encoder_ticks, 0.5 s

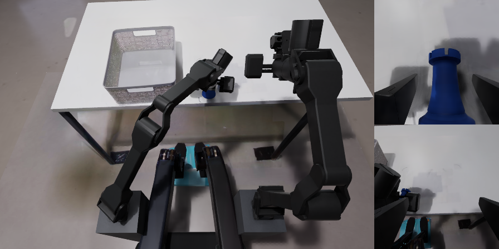R joints 0 75 94 -57 -1 1, 352 -247 275, 78 2 -62, 1 -100 -2, 86. L joints -40 139 131 -52 -16 -28, 479 -88 29, 54 -9 -84, -14 -99 1, 66. Camera -130 -9 748, 51 2 -86, 0 -100 -2
2050,2903,3113,1397,2041,2054,86,1595,3630,3537,1451,1868,1731,66

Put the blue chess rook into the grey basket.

2050,2903,3113,1397,2041,2054,86,1600,3655,3547,1470,1868,1733,14
